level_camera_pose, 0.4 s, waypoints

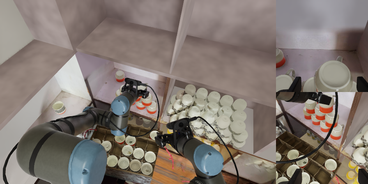R 131 730 351, -24 71 66, 94 0 34, 87. L 5 793 657, 29 54 79, 94 0 -34, 87. Camera 1002, 0 78 62, 100 0 0
R533682338476571566594500534087 L501698414529554579594500466087

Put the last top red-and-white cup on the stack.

R533682338476571566594500534088 L491683416532537587594497466087
